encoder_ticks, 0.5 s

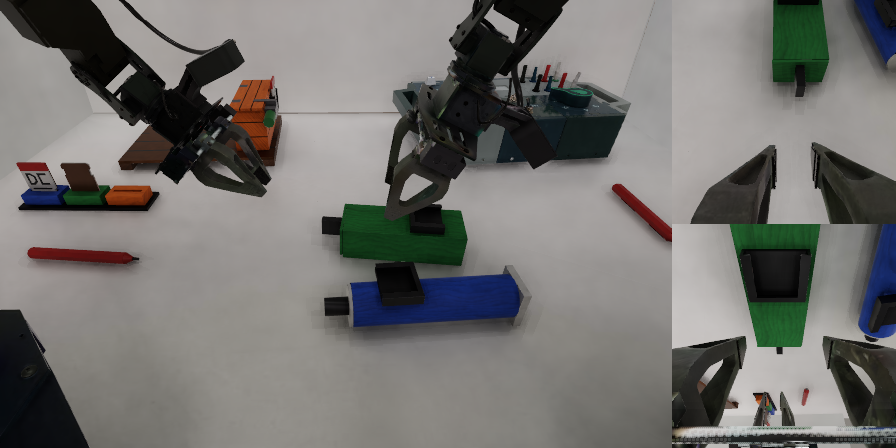R joints 33 13 40 41 27 94, 272 -35 84, 5 42 -91, -99 12 0, 67. L joints -2 26 36 -65 56 145, 310 127 76, -8 -74 -67, -100 10 2, 21. Camera -111 29 324, 80 1 -60, 0 -100 -1
2419,2192,2497,2519,2357,3120,67,2025,2349,2452,1311,2690,3695,21

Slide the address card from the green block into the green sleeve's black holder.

2407,2185,2499,2513,2360,3130,68,2099,2298,2413,1498,2673,3571,22
